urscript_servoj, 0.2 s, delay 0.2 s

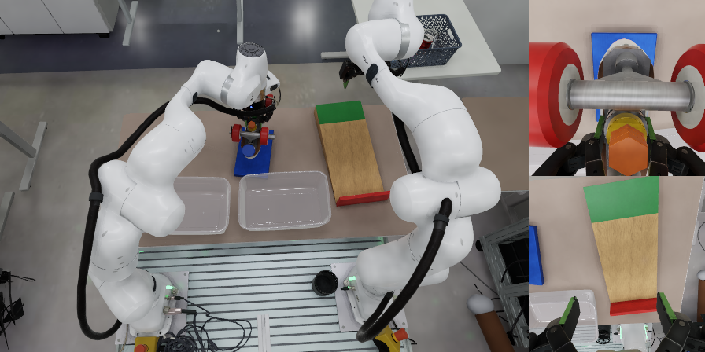R joints -1 3 7 -87 0 91 9, 571 -349 344, 0 0 -100, 0 -100 0, 88. L joints -52 21 18 -83 -6 104 -21, 535 5 200, 0 0 -100, -17 -98 0, 45. Camera -146 5 1179, 43 -3 -90, -5 -100 1
servoj([-0.0088, 0.0541, 0.1172, -1.5246, -0.0009, 1.5830, 0.1555]) # right
rq_move(0) # right
servoj([-0.9029, 0.3720, 0.3083, -1.4559, -0.1076, 1.8158, -0.3581]) # left
rq_move(123) # left

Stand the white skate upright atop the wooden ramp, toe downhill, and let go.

servoj([-0.8990, 0.3748, 0.3179, -1.3183, -0.1117, 1.6824, -0.3591]) # left
rq_move(239) # left
